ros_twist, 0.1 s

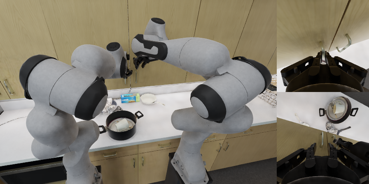R 416 -95 534, 47 16 -87, -32 95 0, 38. L 463 4 446, 57 -20 -80, -33 -94 1, 8. Camera -451 86 889, 83 -16 -53, -19 -98 0

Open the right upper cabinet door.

right_twist: {linear: {x: 0.000, y: 0.000, z: 0.000}, angular: {x: 0.00, y: 0.00, z: 0.00}}
right_gripper: {position: 0.038}
left_twist: {linear: {x: -0.004, y: 0.002, z: 0.000}, angular: {x: 0.00, y: 0.00, z: 0.00}}
left_gripper: {position: 0.000}
